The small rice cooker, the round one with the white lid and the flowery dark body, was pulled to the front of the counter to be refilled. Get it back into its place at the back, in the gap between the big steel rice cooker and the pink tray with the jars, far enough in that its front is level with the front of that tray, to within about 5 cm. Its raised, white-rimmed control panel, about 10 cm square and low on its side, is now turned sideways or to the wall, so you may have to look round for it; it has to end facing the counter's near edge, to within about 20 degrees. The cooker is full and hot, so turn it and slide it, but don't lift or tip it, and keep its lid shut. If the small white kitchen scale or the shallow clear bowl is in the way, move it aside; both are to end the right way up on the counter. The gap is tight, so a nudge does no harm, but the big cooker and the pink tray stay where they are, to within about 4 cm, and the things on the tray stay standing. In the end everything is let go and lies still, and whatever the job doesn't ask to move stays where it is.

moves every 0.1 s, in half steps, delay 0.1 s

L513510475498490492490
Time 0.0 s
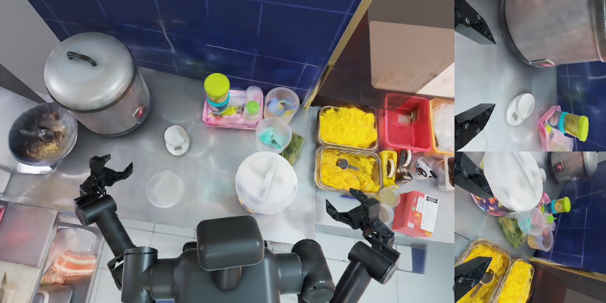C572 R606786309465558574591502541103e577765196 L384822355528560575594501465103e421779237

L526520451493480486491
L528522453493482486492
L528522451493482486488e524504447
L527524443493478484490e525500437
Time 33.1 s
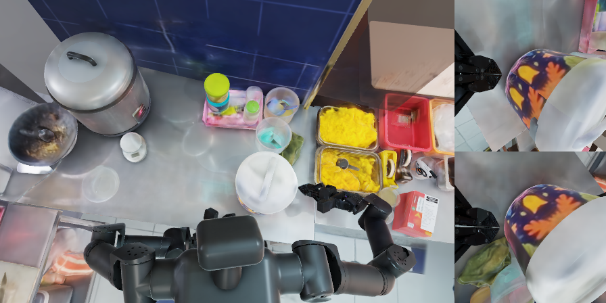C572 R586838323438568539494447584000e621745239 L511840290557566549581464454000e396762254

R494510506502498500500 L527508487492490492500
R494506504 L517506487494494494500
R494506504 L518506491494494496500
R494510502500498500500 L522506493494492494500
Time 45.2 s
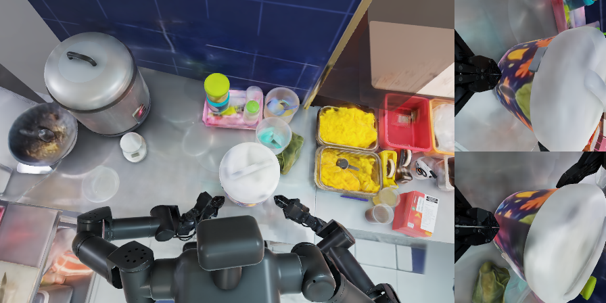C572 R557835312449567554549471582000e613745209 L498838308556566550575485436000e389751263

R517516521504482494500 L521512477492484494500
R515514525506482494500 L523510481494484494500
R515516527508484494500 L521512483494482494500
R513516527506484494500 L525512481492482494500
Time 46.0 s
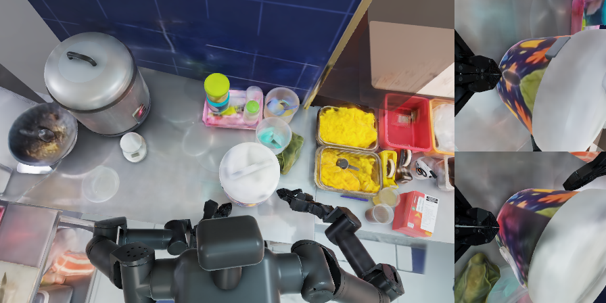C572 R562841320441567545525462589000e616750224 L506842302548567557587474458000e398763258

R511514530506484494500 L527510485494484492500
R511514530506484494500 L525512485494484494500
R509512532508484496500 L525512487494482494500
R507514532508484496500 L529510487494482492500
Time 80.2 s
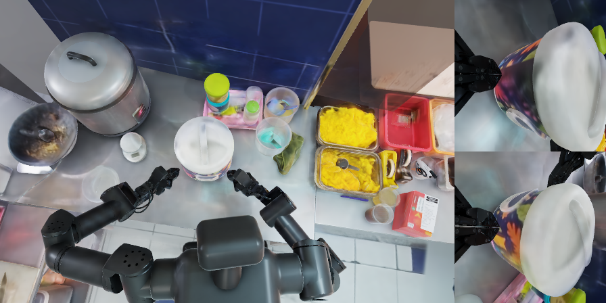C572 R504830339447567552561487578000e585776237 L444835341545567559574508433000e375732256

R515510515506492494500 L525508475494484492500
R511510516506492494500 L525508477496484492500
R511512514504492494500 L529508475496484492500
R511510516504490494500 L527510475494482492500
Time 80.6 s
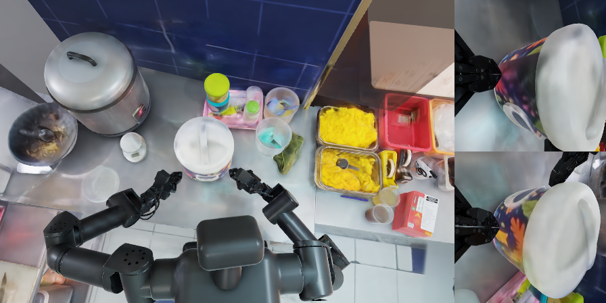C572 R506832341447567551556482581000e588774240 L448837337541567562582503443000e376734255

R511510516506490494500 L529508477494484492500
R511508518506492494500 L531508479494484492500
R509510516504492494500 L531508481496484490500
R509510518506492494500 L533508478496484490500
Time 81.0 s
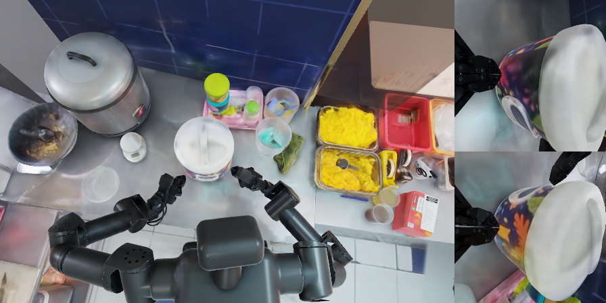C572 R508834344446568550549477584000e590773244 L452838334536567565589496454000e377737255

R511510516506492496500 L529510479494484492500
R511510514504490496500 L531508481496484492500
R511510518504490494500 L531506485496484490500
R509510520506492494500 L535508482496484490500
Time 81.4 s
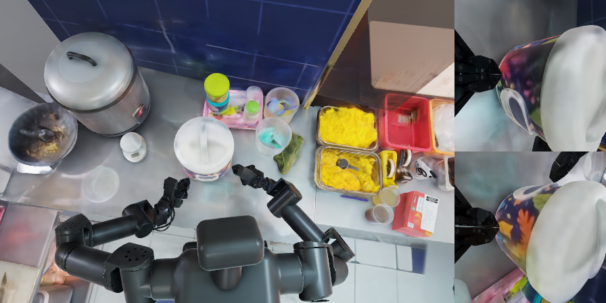C572 R510836347445568549543473586000e592772247 L457840331531567567594490466000e379742255

R507510518506492494500 L531506487496484492500
R507510516504490494500 L535506486496484490500
R507508518504490494500 L534504490498484490500
R509510520506492494500 L534508488496482490500
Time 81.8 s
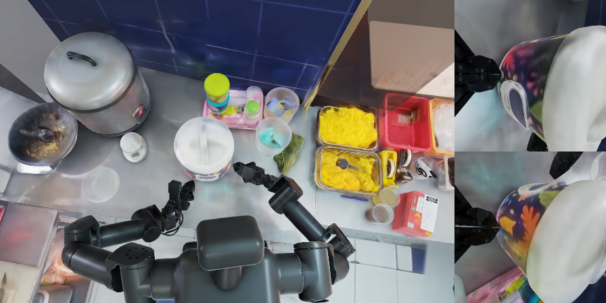C572 R511837350444568547536469588000e593771251 L462841328527567569596484478000e383747255

R509510518506492494500 L532508491496482492500
R507510516504492494500 L534508492498484492500
R507510518504490496500 L534508494498484490500
R505510520506490496500 L532508493496482490500
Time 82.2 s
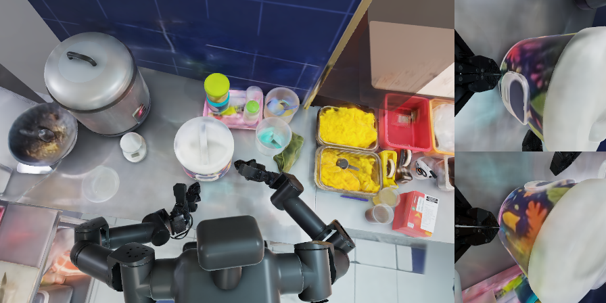C572 R511839353443568546530465589000e593770254 L468843327522567571597478491000e388754256

R509510520506492494500 L532506495496482492500
R505508518504492494500 L534508496498484492500
R505510518504492494500 L534508498498484490500
R505510520506490494500 L532508499498482490500
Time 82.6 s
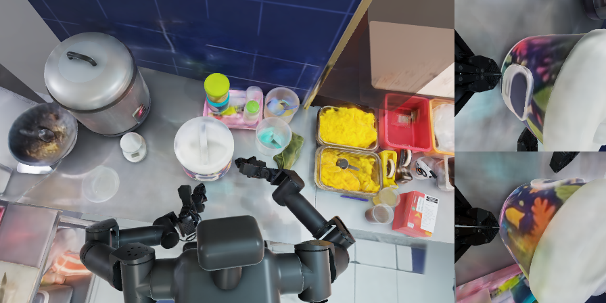C572 R513841357443569545523461589000e593769258 L473844326517567572596473503000e394760255

R503510518506490496500 L532506499498482490500
R503508518506492496500 L534508498498482490500
R501508518504492496500 L532508503498482492500
R499508518504490496500 L532508503498482492500
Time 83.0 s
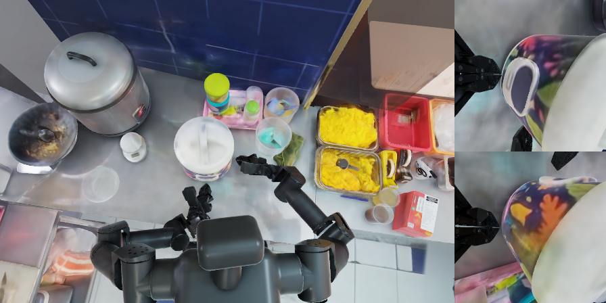C572 R514843360443569544516457589000e592768262 L479846326511568573593468516000e402767255

R499508520506492494500 L532506503500484490500
R499508520506492494500 L532506505500484490500
R495508518506490496500 L530506507500482492500
R499508520504490496500 L532504509500480490500
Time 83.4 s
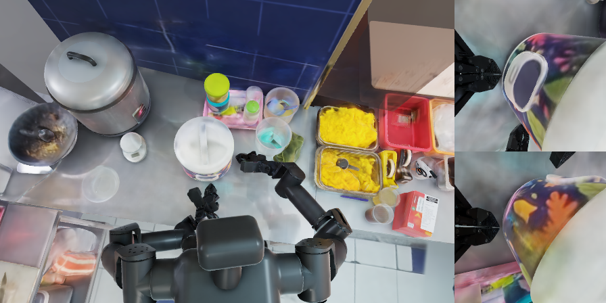C572 R514845363442570543509453588000e590768266 L484847327506567574588462528000e410772254

R499508518504492496500 L532506507498482490500
R495508520506492496500 L530508507498484492500
R491508518506490496500 L529506511500482492500
R491508518506490496500 L529506513500480490500
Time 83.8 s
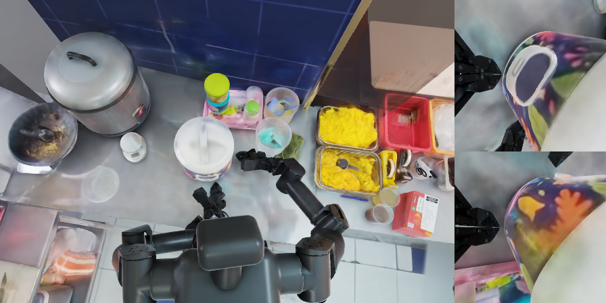C572 R514847366442570541501451587000e588767271 L489849329500567574582457539000e420776253

R493506518506492496500 L529506513500482490500
R491508518504492496500 L527506515500482492500
R489508519506490496500 L525506517500482492500
R487506519506490496500 L527506517500482490500
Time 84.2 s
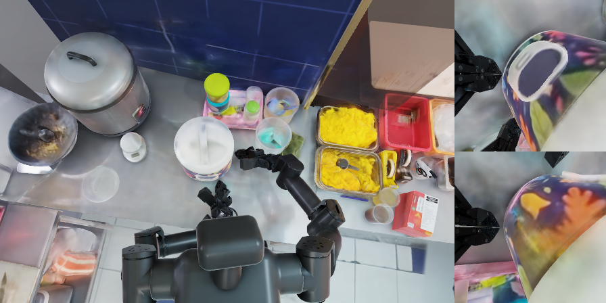C572 R512849369441570540494447585000e585766275 L494850332494567574573453549000e431779252

R491506516504492496500 L523506515500484490500
R482494509 L509496516500492494500
R476486501 L493486518
R472482495 L487484519
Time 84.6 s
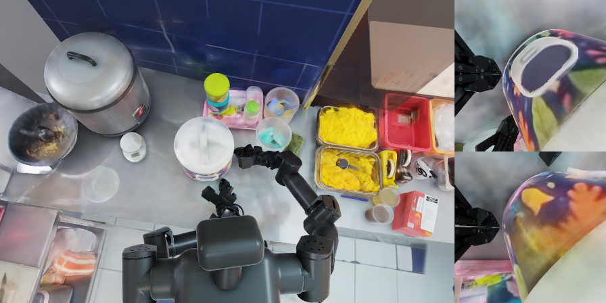C572 R510848372441570539491446584000e582765278 L496850335493568573568450553000e436780252

R478488493 L489486519
R482488495 L493488512
R476484493 L494488510
R472480493 L494488510
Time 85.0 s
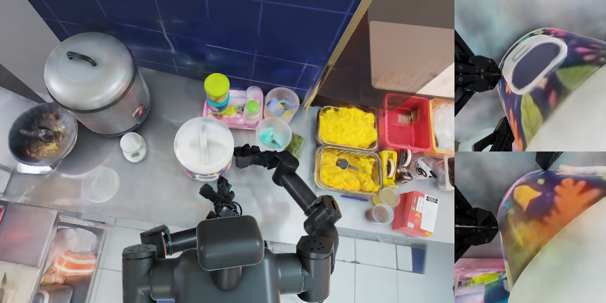C572 R509847371443572540491447584000e583766277 L495848336493568573568450553000e434780253

R466478492 L493488512
R462474494498496508500 L489484513
R458470494494494510500 L483480513502500502500
R456466494495492512500 L481478515
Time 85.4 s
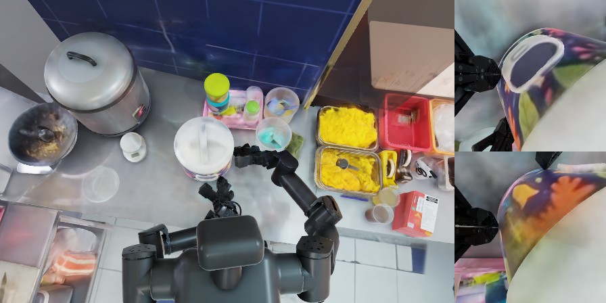C572 R509846371443573538492449586000e583766277 L494847336493569572568451554000e432779253

R452466496495492514500 L479476519502500502500
R450470496495494512500 L477478521502500504500
R448472496497494512500 L473478523504500504500
R448472496497496512500 L473478523506502502500
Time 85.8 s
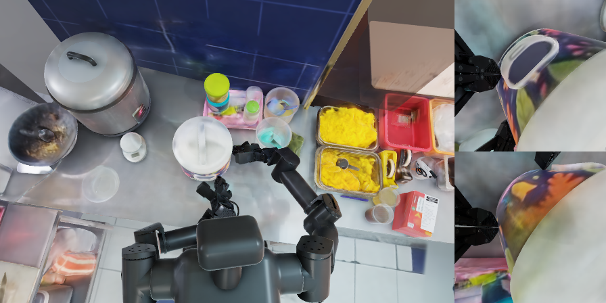C572 R506843371439571534493452588000e582765279 L491845336493569572570453553000e428778254

R450474494494496510500 L473478523
R450474494494496510500 L471480523504500502500
R452474496496496510500 L473480523504500504500
R452474494496496510500 L471480523
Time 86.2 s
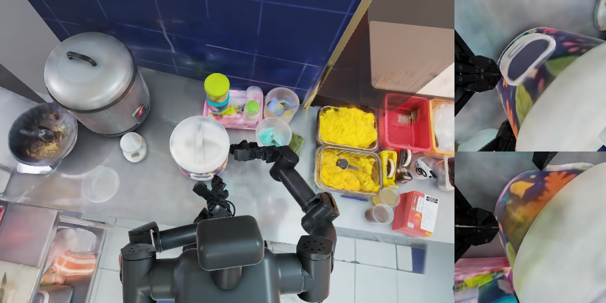C572 R503841372437571532496455589000e580765280 L487843337494569572572453551000e423777255

R452476494494496510500 L471478523504500502500e473486517
R452476494494496510500 L471478523504502502500e473486517
R452474496496496510500 L471476525
R452474496496496510500 L471478525504500504500
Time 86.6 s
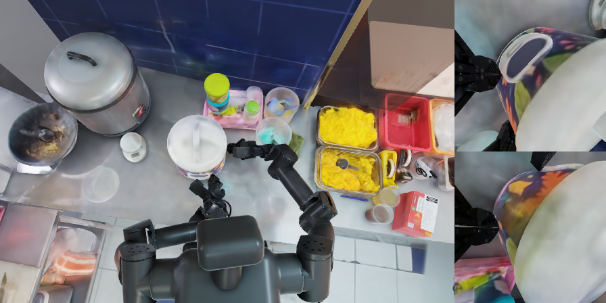C572 R500839372435570530498459591000e578765281 L484841337494569572574454550000e419775256

R454476494496496510500 L471478525
R454476494496498508500 L471478525504500504500
R454476494494498506500 L471478525
R454474494496496508500 L471476525504500502500
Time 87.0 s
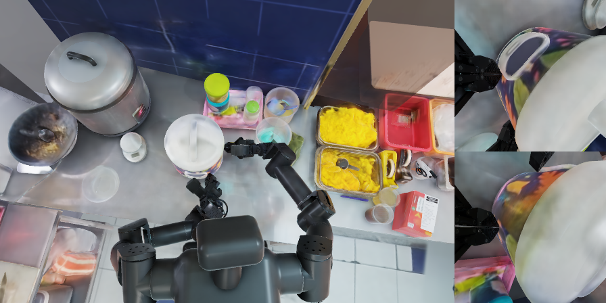C572 R497838372434570528500463593000e577765282 L480840338494569572575456549000e415773257

R454472496496496508500 L469476525504500502500
R454474494496498508500 L469476527506500504500
R454474496496498508500 L471476527506500504500
R454474494496498508500 L471476527506500504500
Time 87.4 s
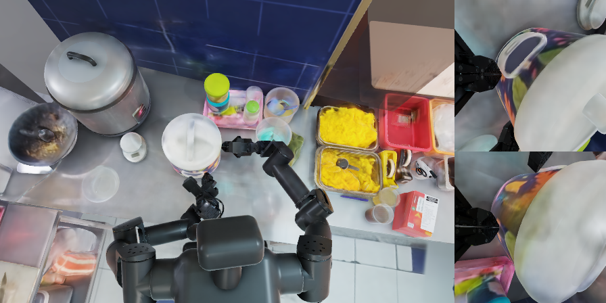C572 R494836373433569527502466594000e575765283 L477838339494569572577457547000e411771257

R454474494496498508500 L471476525
R454474494496498506500 L471474525504500502500
R456472496498498506500 L471474525504502502500
R454470496498498508500 L469474527506500504500
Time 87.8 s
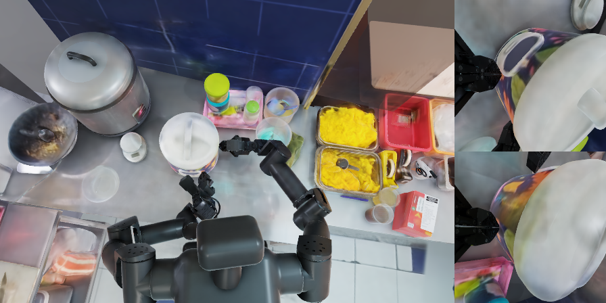C572 R492834373433569526504469595000e573764284 L473837339495569572579459545000e407769258

R454472494498498508500 L469476527506500504500
R454472494498498506500e492494510 L473474527
R454472494498498506500e495492512 L471474527504500502500
R456472494498496506500 L473474527504500504500
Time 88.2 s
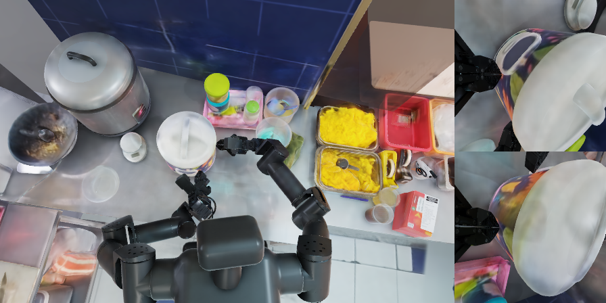C572 R489832374432569526507471596000e572764284 L469835340495569572580460544000e403767258

R456472494498498506500 L473474527506500504500
R456472494498498506500 L471474527506500502500
R454472494498498506500 L469474527504500502500
R454472494498498506500 L469474527504500504500
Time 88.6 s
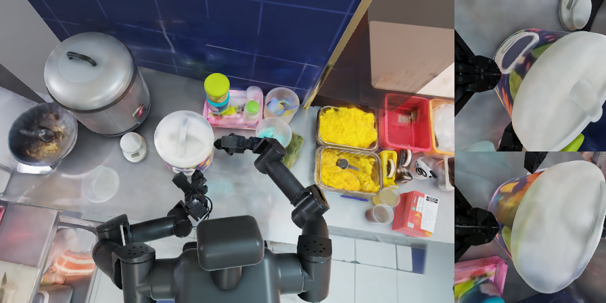C572 R486831374433569525509473596000e572764285 L466834341495570572582462543000e400764258

R454470494500498508500 L471472529506500504500
R454470494498498508500 L471472529506500504500
R456472494498498506500e492492510 L471472527506500502500
R454472494498498506500e495492512 L471472529506500502500
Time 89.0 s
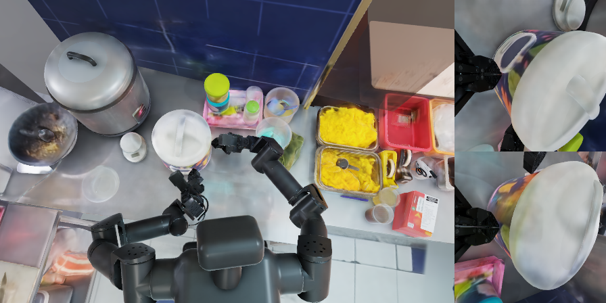C572 R483829374432569526512476596000e570763286 L462832342495569572584464541000e397762258

R456472492500498506500 L471472527506500504500
R458472492 L473472527506500504500
R456472492500498506500 L473472527506500502500
R460476492498498506500 L479474527
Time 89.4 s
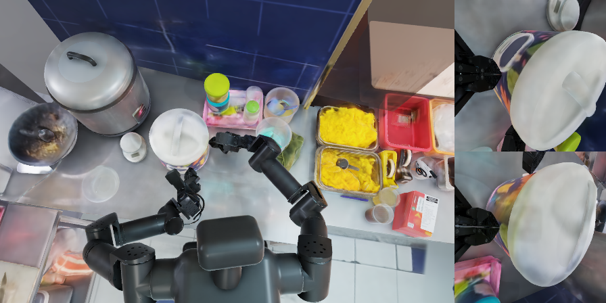C572 R480827375432569526513476596000e570763287 L458831343495569572585465539000e394759258

R460476492498496506500 L479474527506498502500
R460474494500498506500 L479474527506500502500
R460476494500498506500e497490512 L479474527506500502500
R470478491500496506500e503490512 L485476523506498502500
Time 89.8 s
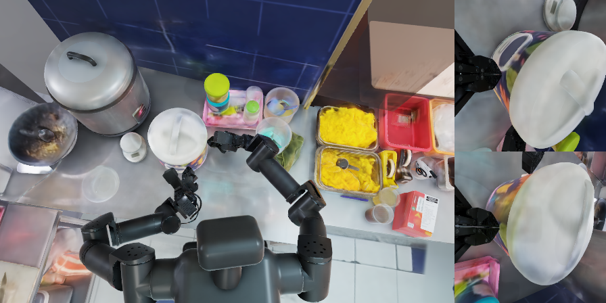C572 R478826375432568527516478596000e569762288 L456829343495569572586466538000e392757258

R481484489502494504500 L495480514
R500500500500500500500 L500500500500500500500
R500500500500500500500 L500500500
R496498496
